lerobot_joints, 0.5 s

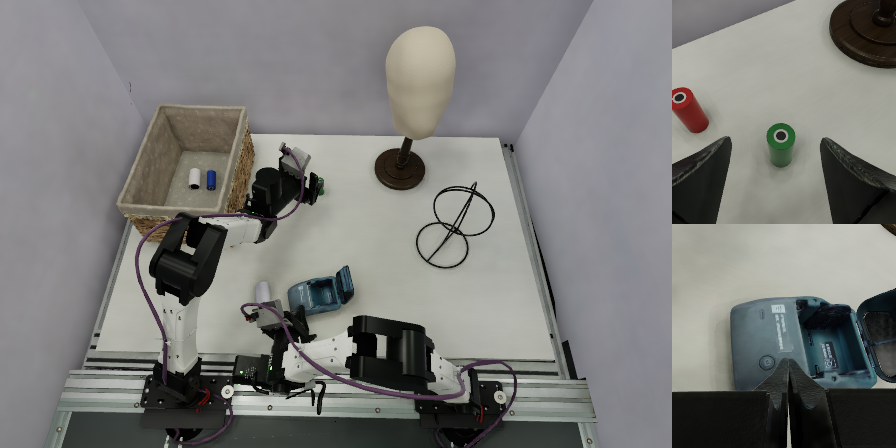R joints 86 124 76 -35 79 56, 183 61 57, 98 -3 -20, 6 -89 44, 0. L joints -23 123 71 42 11 2, 539 49 103, 82 -54 -18, -55 -84 0, 63. Camera -134 -28 991, 51 1 -86, 2 -100 0
{"right_j1.pos": 86.1, "right_j2.pos": 124.1, "right_j3.pos": 76.0, "right_j4.pos": -35.1, "right_j5.pos": 79.1, "right_j6.pos": 55.9, "right_grip.pos": 0, "left_j1.pos": -22.6, "left_j2.pos": 122.7, "left_j3.pos": 71.1, "left_j4.pos": 41.6, "left_j5.pos": 10.5, "left_j6.pos": 1.5, "left_grip.pos": 65}

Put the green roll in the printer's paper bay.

{"right_j1.pos": 85.6, "right_j2.pos": 125.8, "right_j3.pos": 75.5, "right_j4.pos": -34.9, "right_j5.pos": 73.0, "right_j6.pos": 56.2, "right_grip.pos": 0, "left_j1.pos": -22.7, "left_j2.pos": 124.5, "left_j3.pos": 69.5, "left_j4.pos": 44.0, "left_j5.pos": 11.2, "left_j6.pos": 1.7, "left_grip.pos": 66}
